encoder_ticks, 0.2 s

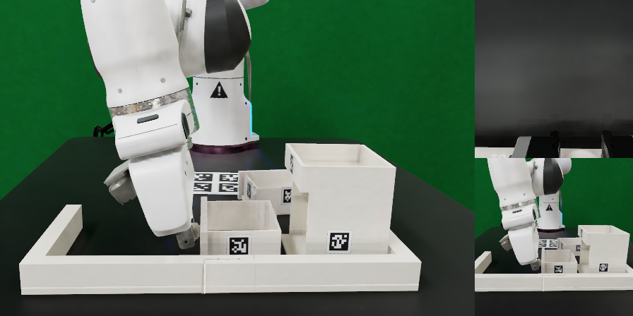R joints -46 46 34 -117 -20 151 -45, 568 -72 28, 1 25 -97, -100 4 0, 19. Camera 1107 -76 242, -97 11 -23, 10 99 3
1522,2567,2437,714,1816,3771,1537,19

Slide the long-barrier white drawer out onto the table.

1520,2557,2437,702,1820,3779,1546,17
